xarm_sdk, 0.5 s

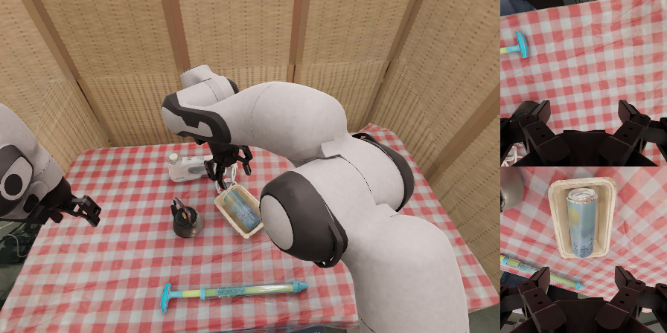R 540 14 180, -39 -31 -87, 63 -78 0, 80. L 360 382 252, 0 0 -100, 10 100 0, 85. Camera 39 -28 834, 65 0 -76, 1 -100 0
right.set_servo_cartesian([540.1, 14.3, 180.0, 180.0, 29.8, 38.8])
right.set_gripper_position(801)
left.set_servo_cartesian([359.8, 382.5, 252.2, -179.8, 0.1, 174.4])
left.set_gripper_position(850)

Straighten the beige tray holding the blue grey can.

right.set_servo_cartesian([538.1, 14.0, 178.3, 180.1, 30.1, 38.9])
right.set_gripper_position(800)
left.set_servo_cartesian([359.8, 382.6, 252.0, -179.8, 0.1, 174.4])
left.set_gripper_position(846)
